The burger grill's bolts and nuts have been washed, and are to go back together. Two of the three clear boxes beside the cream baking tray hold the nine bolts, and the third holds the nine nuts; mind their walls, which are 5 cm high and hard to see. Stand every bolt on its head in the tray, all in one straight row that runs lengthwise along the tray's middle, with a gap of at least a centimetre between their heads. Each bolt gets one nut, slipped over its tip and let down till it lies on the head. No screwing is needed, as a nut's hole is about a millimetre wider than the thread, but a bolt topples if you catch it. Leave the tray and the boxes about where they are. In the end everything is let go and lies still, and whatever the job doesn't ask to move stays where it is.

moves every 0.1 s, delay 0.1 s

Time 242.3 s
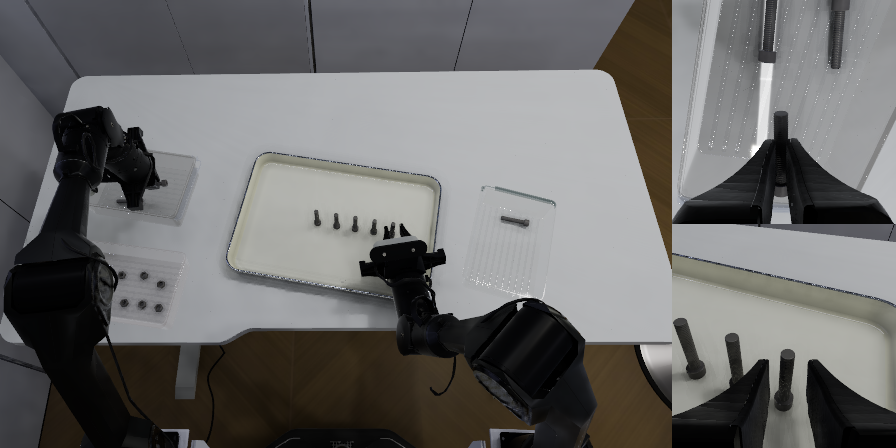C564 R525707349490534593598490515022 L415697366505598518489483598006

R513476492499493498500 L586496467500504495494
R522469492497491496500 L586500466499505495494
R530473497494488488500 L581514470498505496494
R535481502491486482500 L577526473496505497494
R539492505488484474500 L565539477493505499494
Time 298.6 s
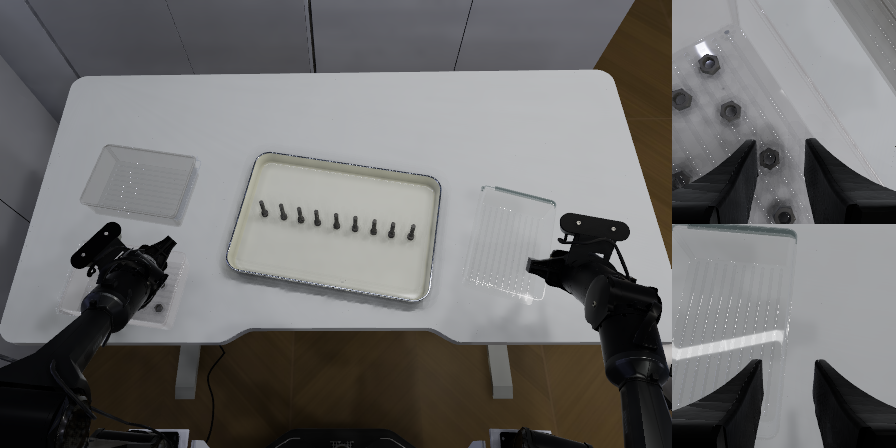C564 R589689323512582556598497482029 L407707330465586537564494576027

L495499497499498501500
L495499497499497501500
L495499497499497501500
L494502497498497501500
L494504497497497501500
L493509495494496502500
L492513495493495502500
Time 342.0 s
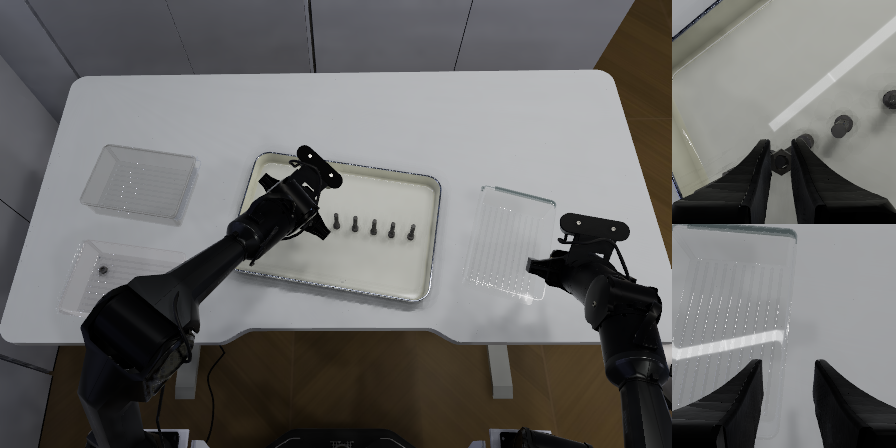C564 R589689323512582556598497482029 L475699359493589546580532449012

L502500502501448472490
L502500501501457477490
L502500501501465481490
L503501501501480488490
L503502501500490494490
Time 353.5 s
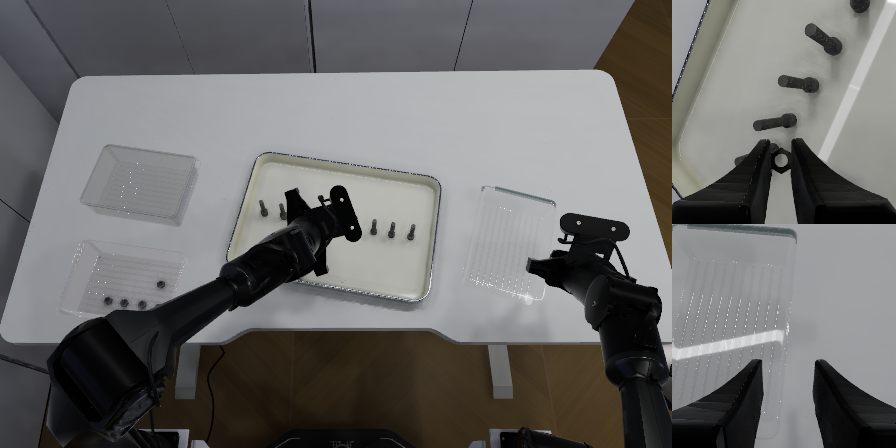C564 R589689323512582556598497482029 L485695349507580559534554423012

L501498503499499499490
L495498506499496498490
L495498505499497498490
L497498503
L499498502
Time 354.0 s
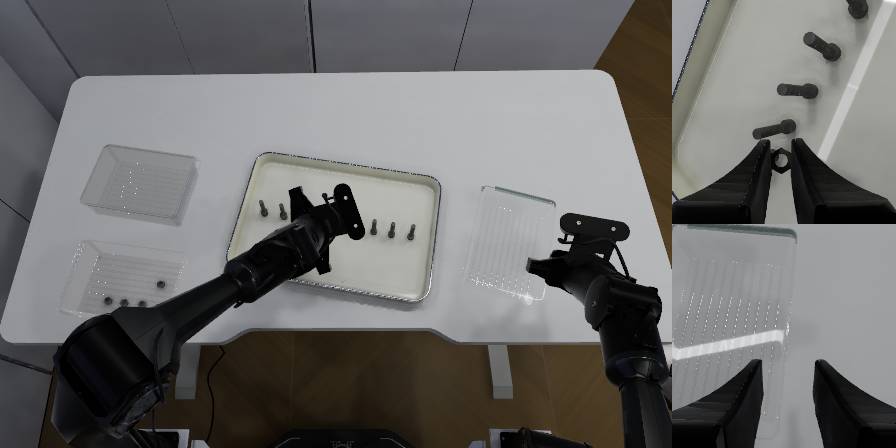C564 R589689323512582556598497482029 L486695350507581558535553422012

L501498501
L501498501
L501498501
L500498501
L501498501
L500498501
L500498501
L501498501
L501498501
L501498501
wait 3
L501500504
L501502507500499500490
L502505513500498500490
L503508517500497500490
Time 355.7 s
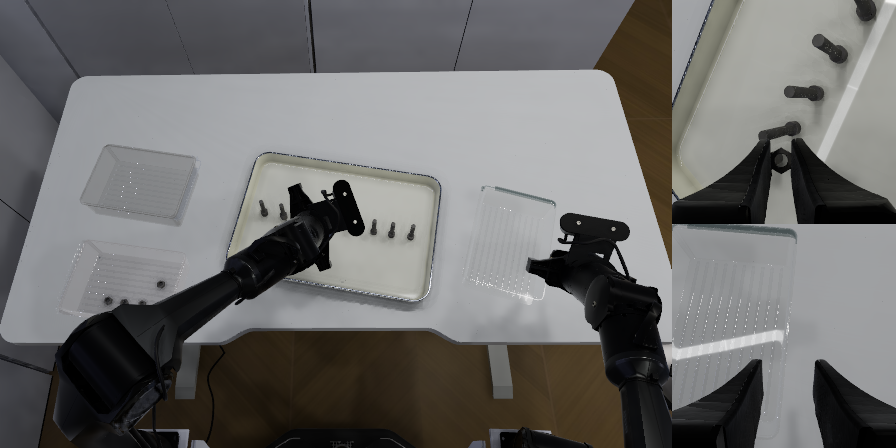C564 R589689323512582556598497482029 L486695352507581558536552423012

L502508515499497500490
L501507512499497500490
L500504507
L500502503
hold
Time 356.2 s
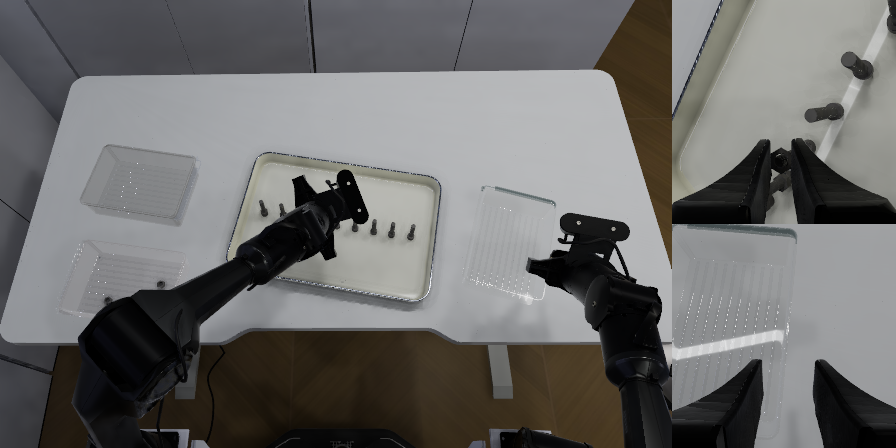C564 R589689323512582556598497482029 L487698357505581558538552424012

hold
hold
L498502500499498500490
L496502501
L495502502499497500490
L495501502498496499490
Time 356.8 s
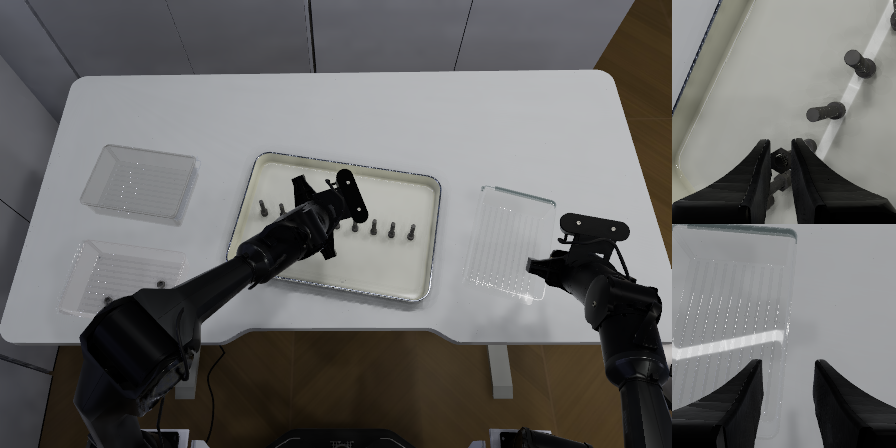C564 R589689323512582556598497482029 L486698357504582557539552424012

L496501502499497499490
L497500501499497499490
hold
hold
hold
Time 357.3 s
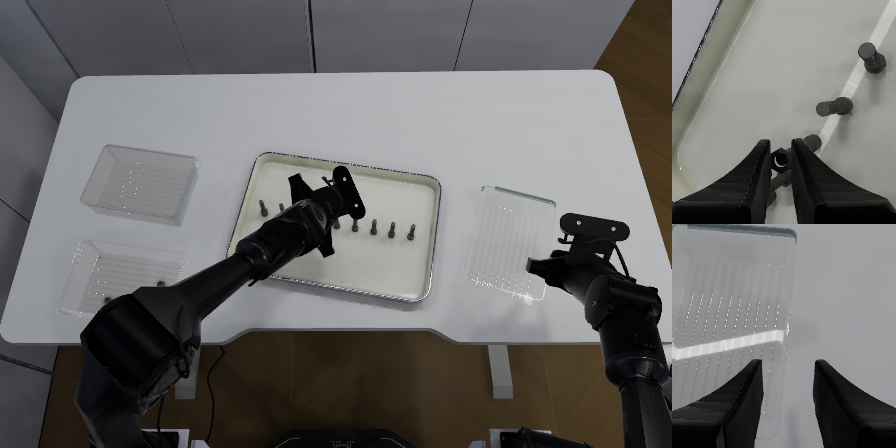C564 R589689323512582556598497482029 L485699358503582557541550424012

hold
L500501501499491494490
L499500501498482488490
L498500502497468478490
L498500502497457471490
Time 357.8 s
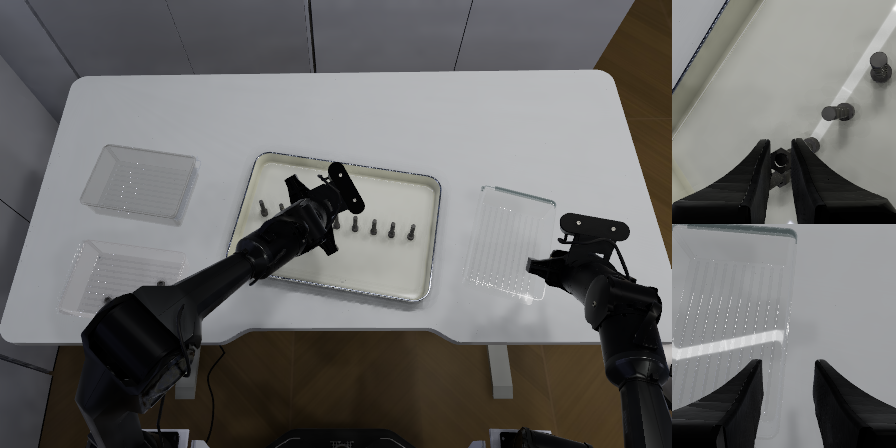C564 R589689323512582556598497482029 L485699358502583556555546430012

L498501502496450466490
L499501501496448465490
L499501500497456471490
L499501499497465477490
L500501499498480487490
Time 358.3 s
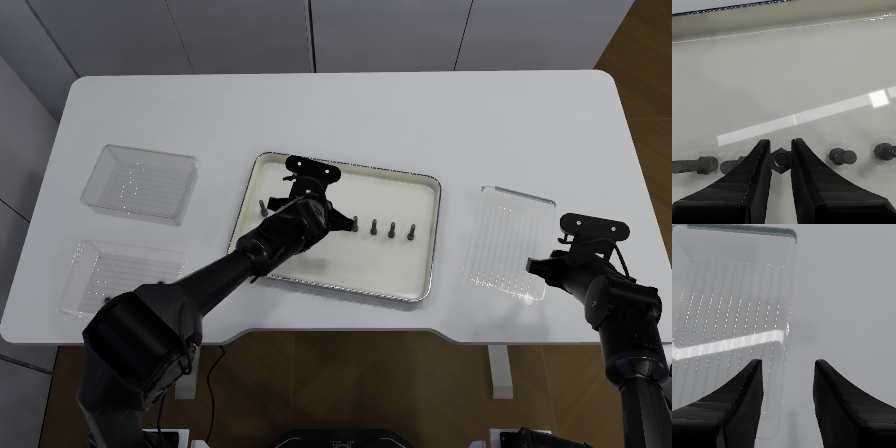C564 R589689323512582556598497482029 L483700357502585553598509482012

L501502500499490494490
L501505500499497498490
L501507500499499500490
L500508500498499501490
L501509500
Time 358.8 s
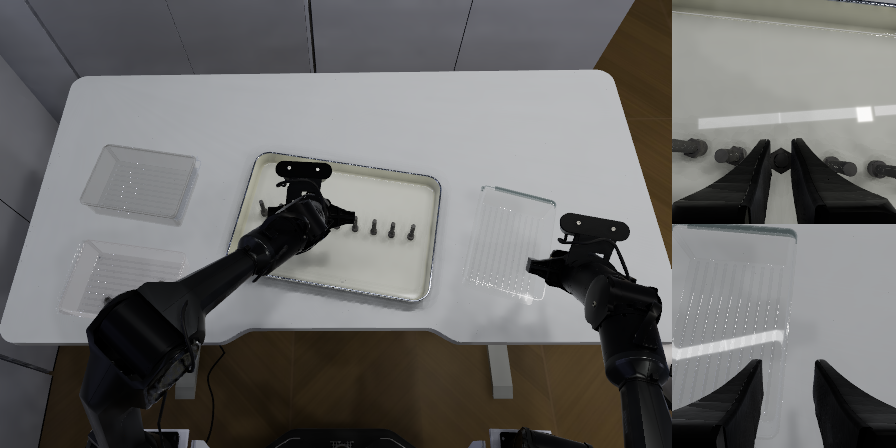C564 R589689323512582556598497482029 L483702356501586551600501496012

L501508500498500501490
L501508500
L501508500498500501490
L500509500
L500509500498500501490
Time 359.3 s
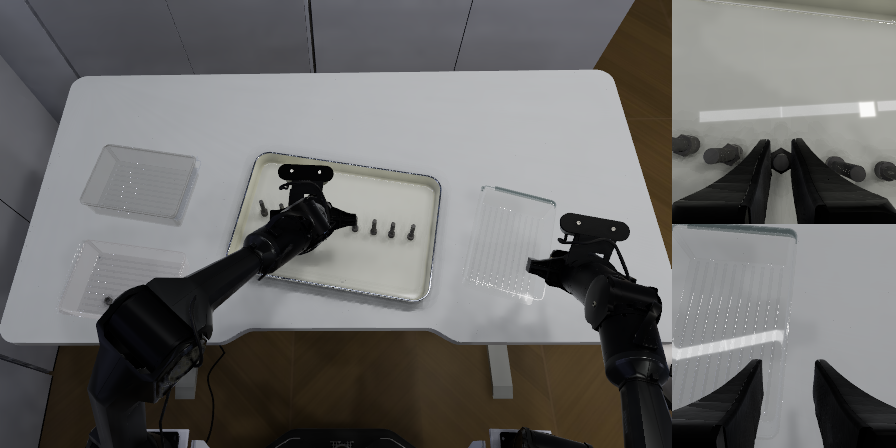C564 R589689323512582556598497482029 L483706356500587549600502497012

L500509500498499501490
L500507501
L500506500498500501490
L500505500
L500503500
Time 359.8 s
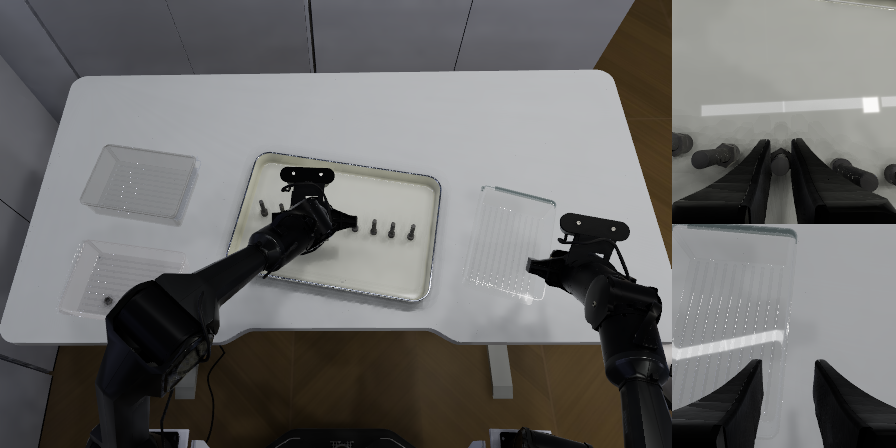C564 R589689323512582556598497482029 L483709356498588547600503498012

hold
L500501500500501501514
L500500500500501501507
hold
hold
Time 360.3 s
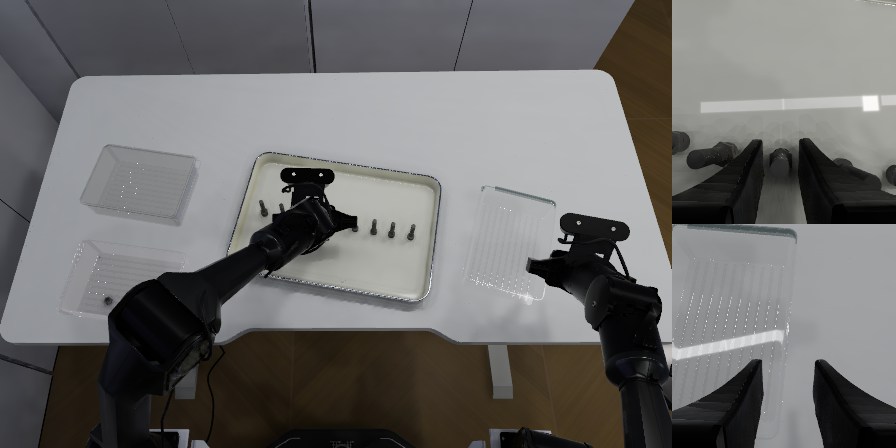C564 R589689323512582556598497482029 L483710356498589546600503499020

hold
hold
hold
hold
hold
hold
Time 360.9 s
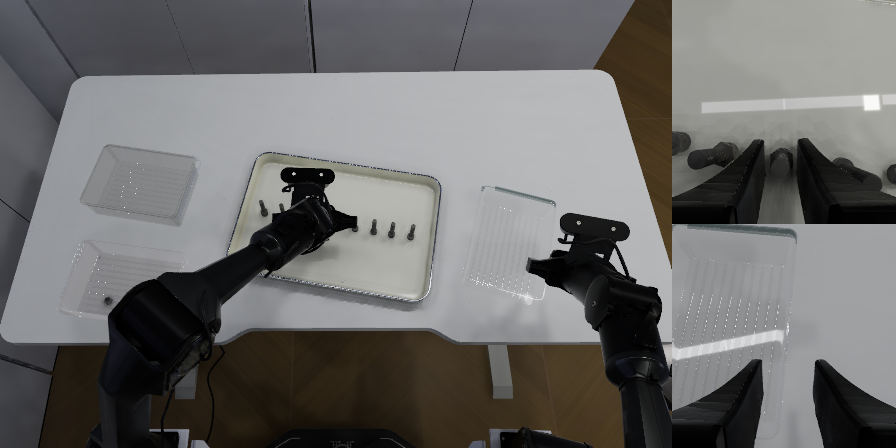C564 R589689323512582556598497482029 L483710356498589546600503499019

hold
L499493499501500499500
L498486497502500498500
L499471497505500496500
L499459497507500494500
L493460495506503496500
L487466492504506499500
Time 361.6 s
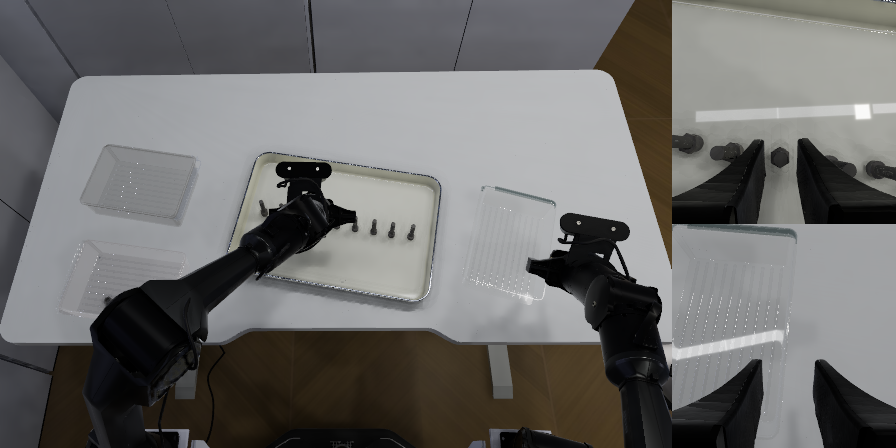C564 R589689323512582556598497482029 L483701356502586551600499498019

L474481487499513504509
L465491482495517508509
L455497478493522510505
L450499475493525511500
L446500473494526510500
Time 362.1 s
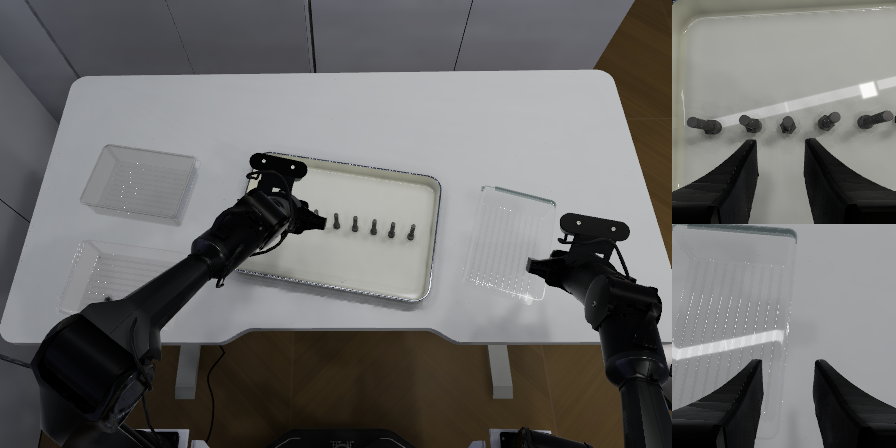C564 R589689323512582556598497482029 L470693351505588547597506477027

L446500472495526508500
L447499472497525506500
L447499472499524505500
L448499472502522504500
L448499473504520503500
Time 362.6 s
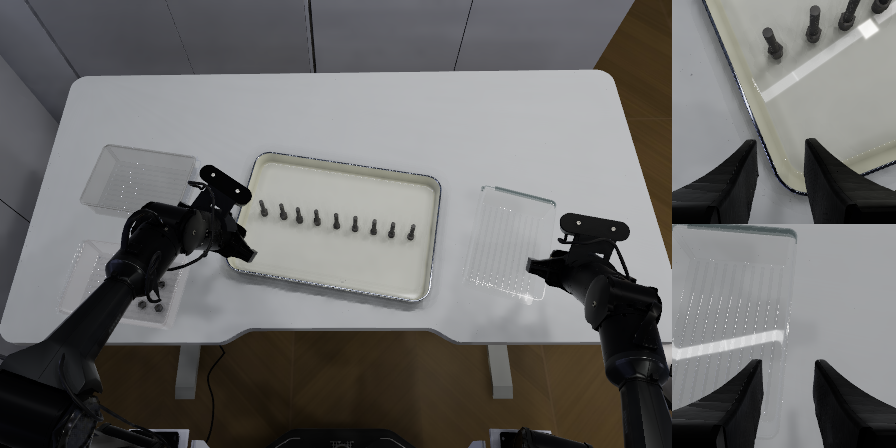C564 R589689323512582556598497482029 L446692342511592539582514444027

L448499473507517502500
L448500473509515503500
L451510475507512502500
L454521476504509501500
L466534479498506498500
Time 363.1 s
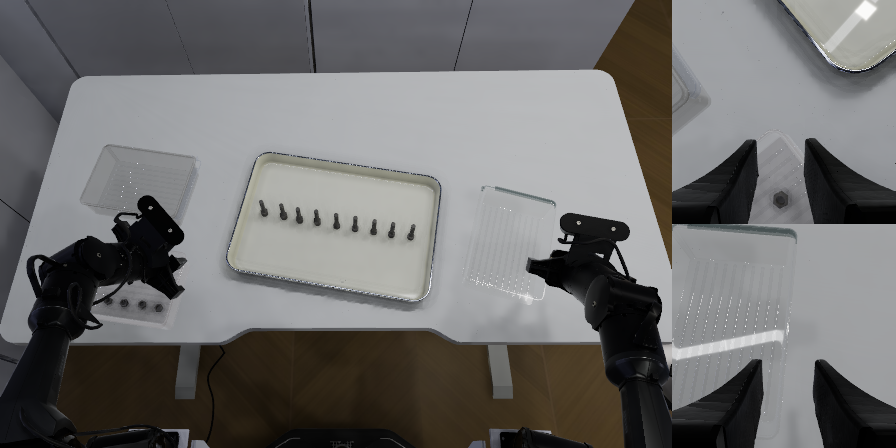C564 R589689323512582556598497482029 L423693332517589543568522430027

L476542482493504495500
L488538487491501494500
L495530491491500494500
L498514498495499495500
L498503504499498496500
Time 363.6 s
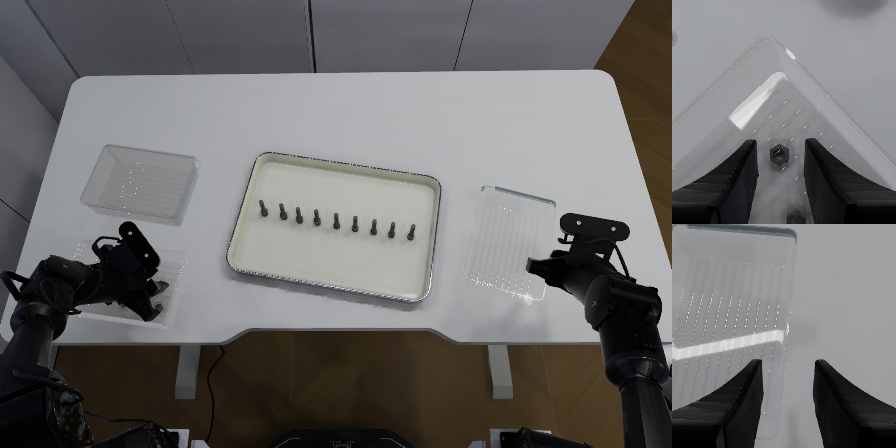C564 R589689323512582556598497482029 L414706328522591535565513425027

L499498505501498497500
L500498503
hold
hold
hold
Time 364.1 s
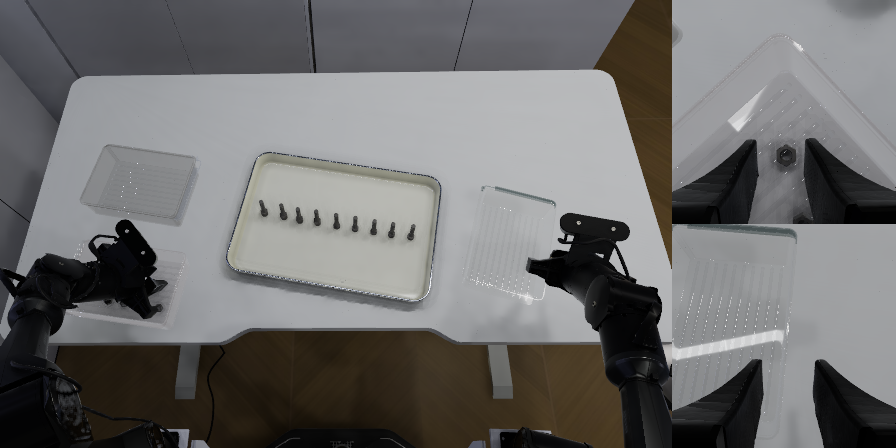C564 R589689323512582556598497482029 L413706329524590536566512426027

hold
hold
hold
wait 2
L501503499498500499500
L501505499497500499500
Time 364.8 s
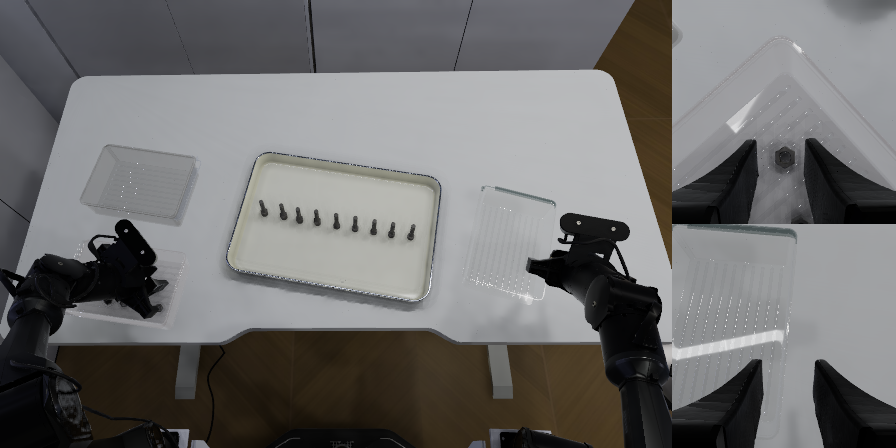C564 R589689323512582556598497482029 L414707329525590536567511426027

L500510499495500497500
L500513500494499496500
L499512500495499497500
L499509501496499497500
L499504502
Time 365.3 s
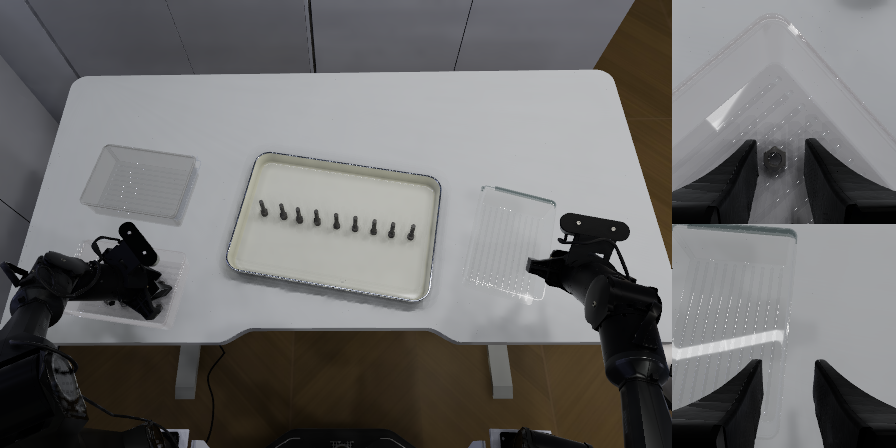C564 R589689323512582556598497482029 L414712328529591529567502426027

L500501502
hold
L499498501
L499499501
L500499501
L500499502
L500499502
L500498502
L500498502
L500499502
L500499501
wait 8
L500499501500500501472
L500499501500500501472
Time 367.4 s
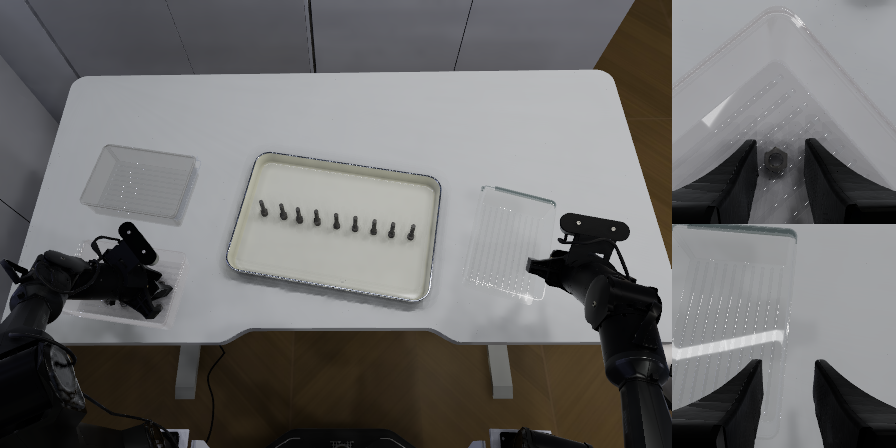C564 R589689323512582556598497482029 L414712328530591528568501426020

L500499501500500500487
L499500500500500500488
L499500500500501501488
L500500499500501501488
L501495497502501502490
L501489496504501503490
L503476495509502506490
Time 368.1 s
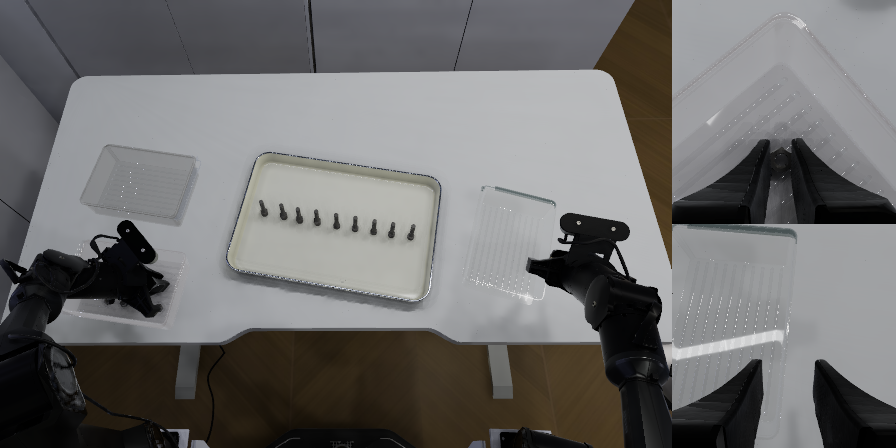C564 R589689323512582556598497482029 L413711329529591530568502427012

L505467495513504509490
L513461500513507511490
L520460505512510512490
L537470509506515512490
L549479514501519512490
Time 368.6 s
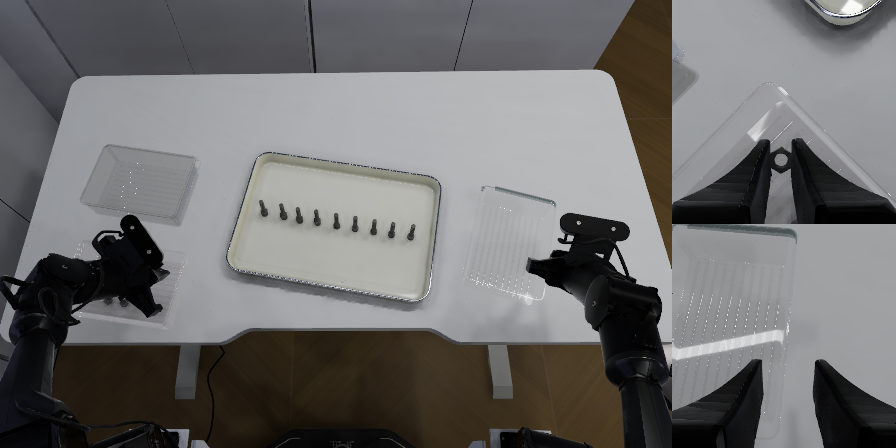C564 R589689323512582556598497482029 L420696329522588542560522423012

L561484517500520512490
L567485518500519513490
L570488519501516513490
L571491520503513513490
L571498521504509512490
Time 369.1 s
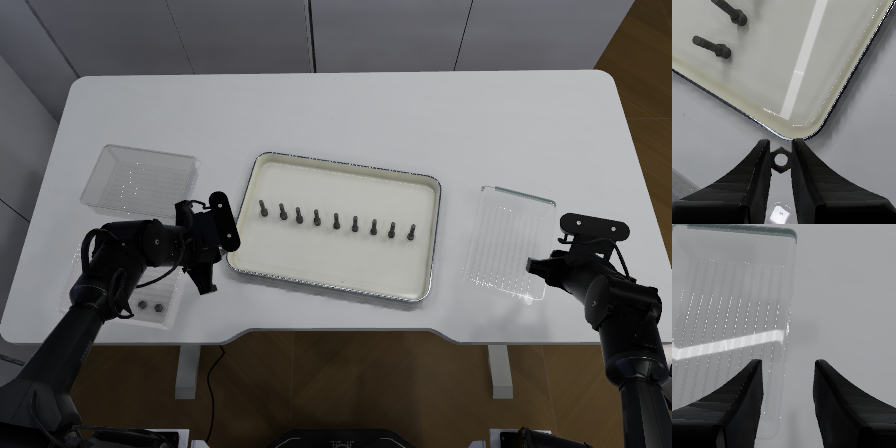C564 R589689323512582556598497482029 L449688337519591537530531410012

L572503522505507511490
L571510522507504510490
L571514522509502510490
L564514520510500507490
L556511519511499505490
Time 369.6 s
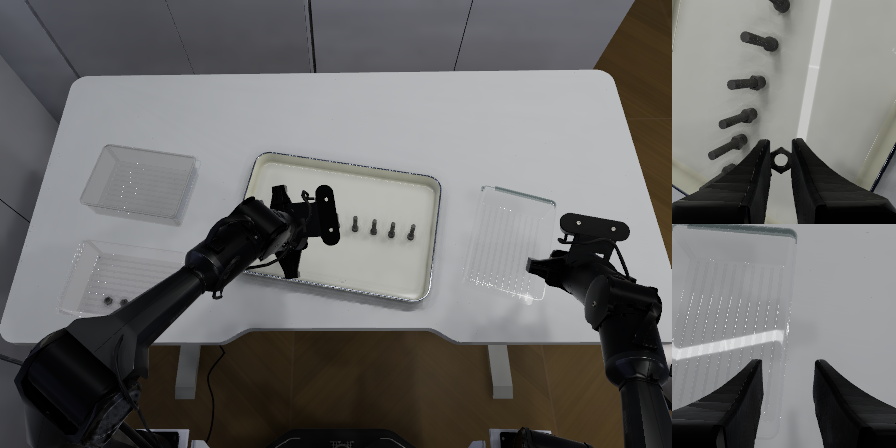C564 R589689323512582556598497482029 L481692344510590542516540410012

L541506514509500503490
L530503509508501502490
L516500505505501501490
L507498504503500501490
L499498506501498500490
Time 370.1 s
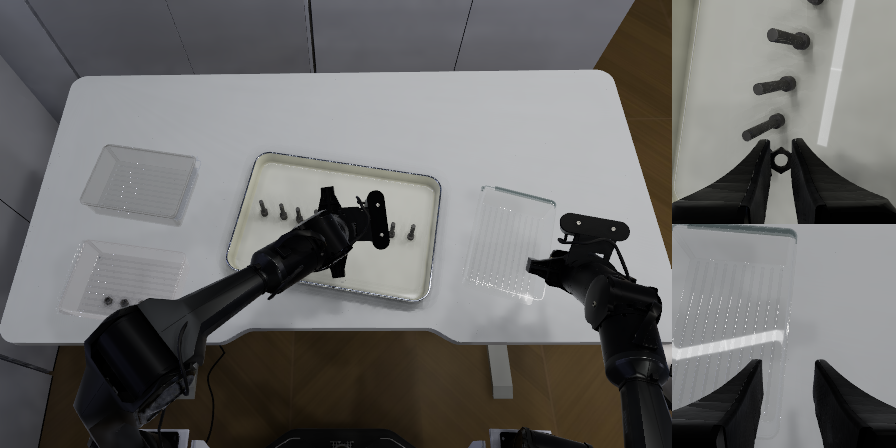C564 R589689323512582556598497482029 L495695347506587550514548414012

L494499507499495498490
L495499506499496498490
L496499505500497499490
L499499503
L500499503
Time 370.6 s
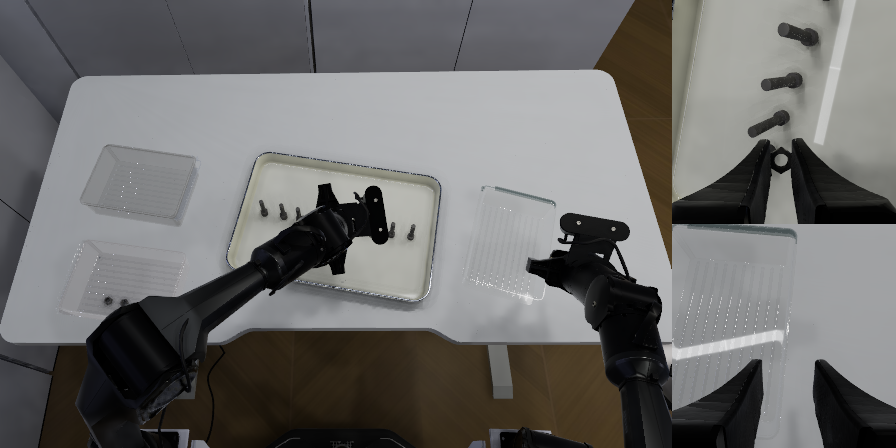C564 R589689323512582556598497482029 L494695348505587549517548414012

L500499503
L500499502
L500499502
L500499502
L500498502
L500499502
L500499502
L500499502
L500499502
L500499502
L500499502
L500499502
L501499502
L501499502
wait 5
L501500504
L501502507
L503505513500498500490
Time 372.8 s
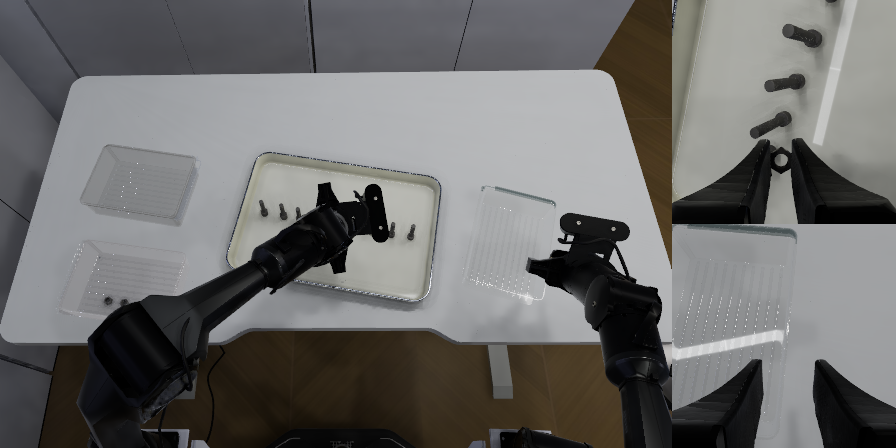C564 R589689323512582556598497482029 L495695349505587549519548414012

L504508517500497500490
L504507515
L502506511
L500503506
L499502502
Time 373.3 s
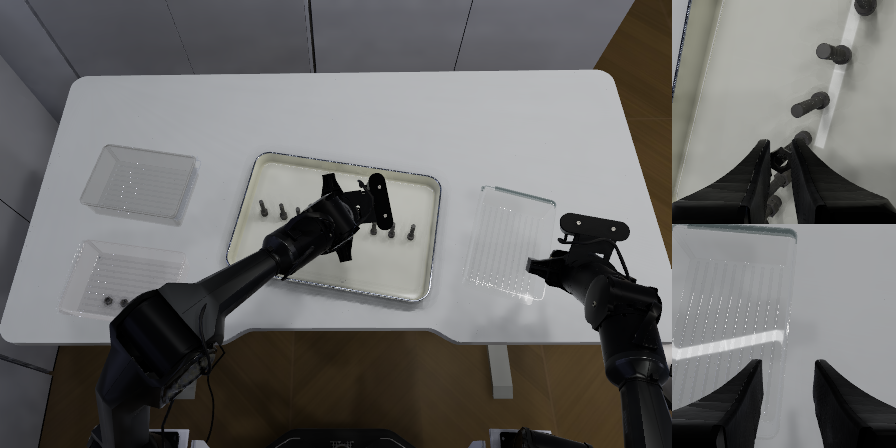C564 R589689323512582556598497482029 L496698355504587550521548415012

L498501499
L498501498
L499501498
L499501498
L499501498
L499501498
L499501498
L498501498
L499501499
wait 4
L498501499499499500490
L497501500498498500490
L496501501498497500490
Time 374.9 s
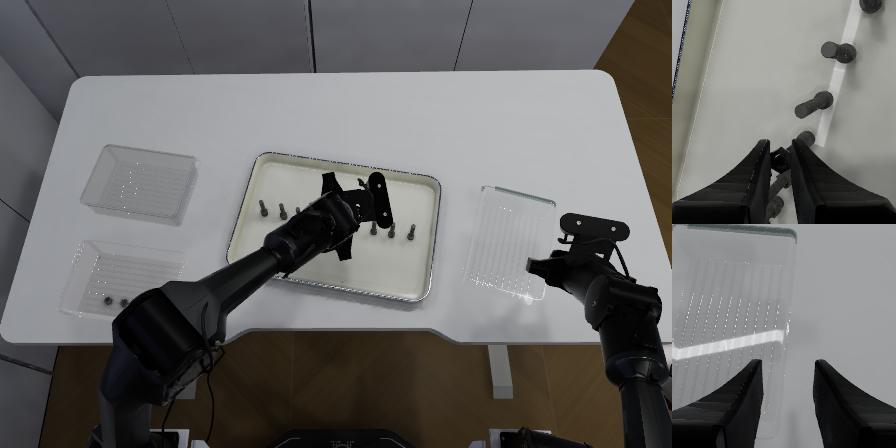C564 R589689323512582556598497482029 L496698356504587550521548415012

L495501502498497500490
L496501501
L497501501
hold
hold
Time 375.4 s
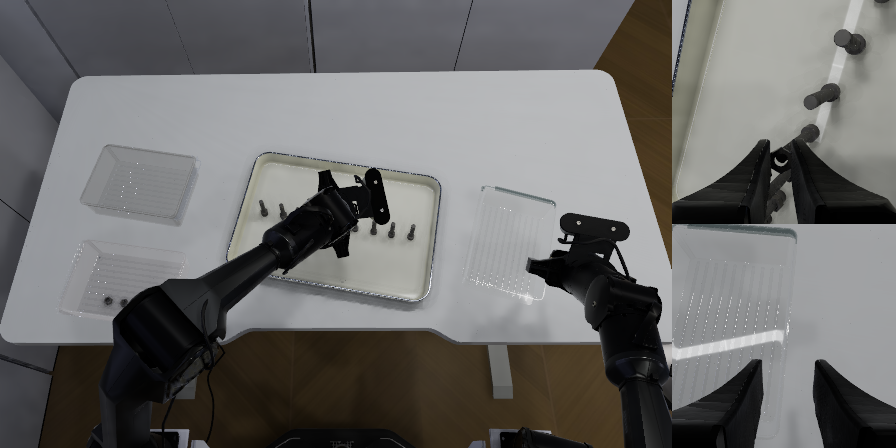C564 R589689323512582556598497482029 L494698356502587549523547415012

hold
hold
L500501500499491495490
L500501501498483490490
L500501502498467482490
L499500502497456476490
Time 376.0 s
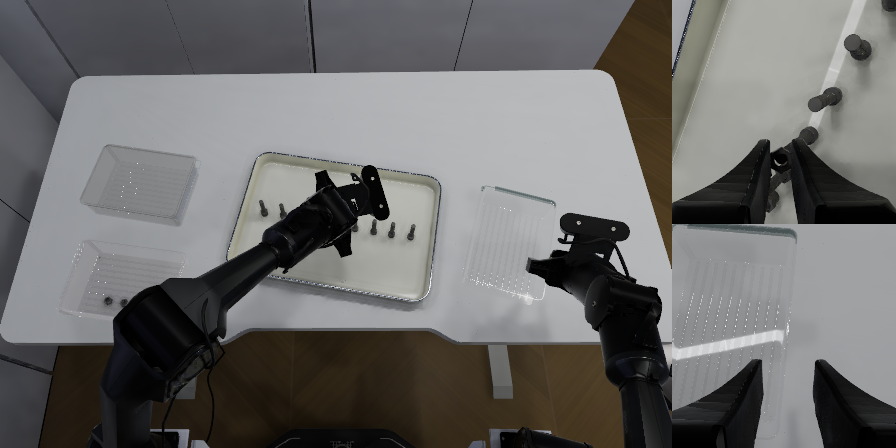C564 R589689323512582556598497482029 L494699356502588548535544417012

L498500502497450473490
L498500501497448472490
L498501501497448472490
L499501500497448472490
L499501500497456477490
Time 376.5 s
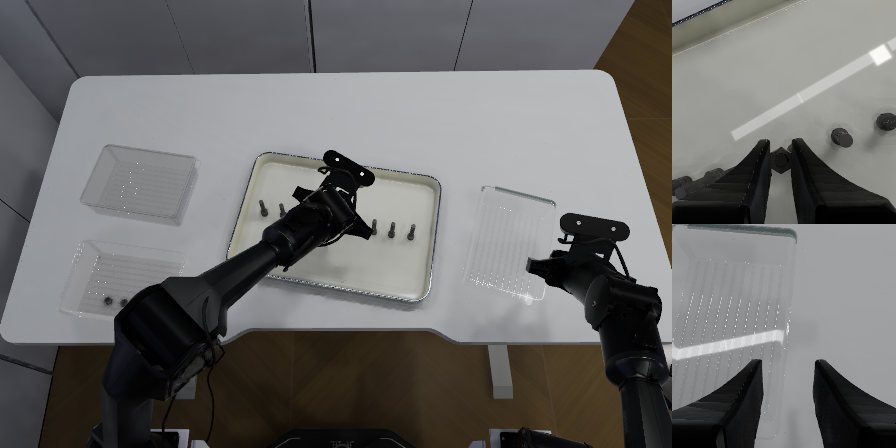C564 R589689323512582556598497482029 L492700355501589545591518462012

L500500500497464481490
L500501500498479489490
L500502500499489495490
L500505500499496499490
L500507500
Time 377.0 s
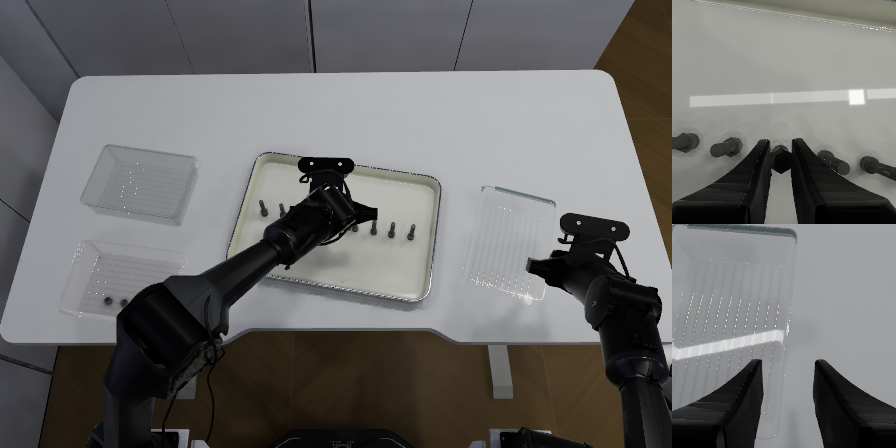C564 R589689323512582556598497482029 L492701354501590543600500498012

L500508500499498500490
L500509500498498500490
L500509500
L501509501498499501490
L500508501
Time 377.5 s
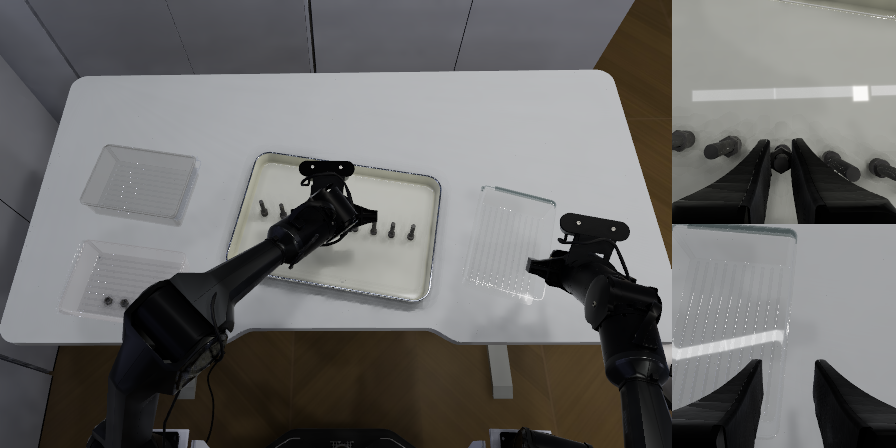C564 R589689323512582556598497482029 L492705354499591541600501500012

L500508500498499501490
L500508500
L500508500498499501490
L500507500
L499506500
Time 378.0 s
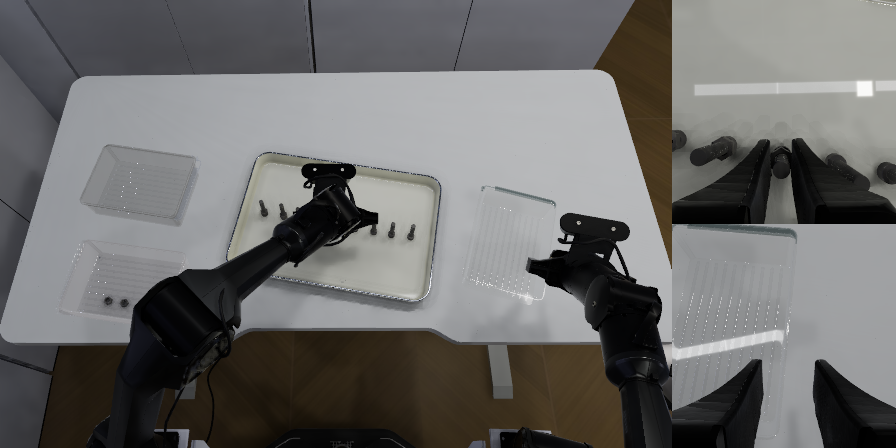C564 R589689323512582556598497482029 L492708354498592539600502500012

L499506500499499501490
L500504500
L500502500
L500500500500499500514
L500500500500499499507
